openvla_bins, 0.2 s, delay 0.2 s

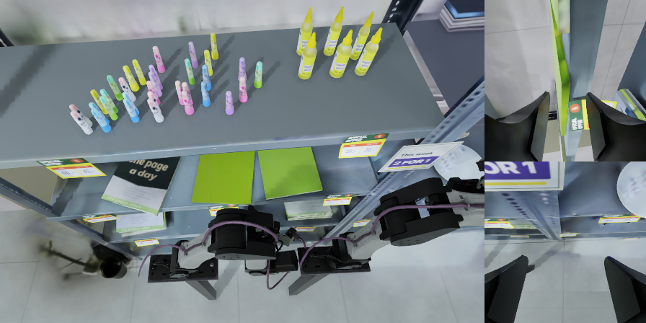R 555 86 761, -2 -43 90, 100 -6 0, 87. L 34 170 967, 4 -79 61, 2 61 79, 41. Camera 931, -1 -50 -87

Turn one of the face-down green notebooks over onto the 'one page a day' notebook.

128 128 128 128 128 128 255 121 125 134 127 121 130 99
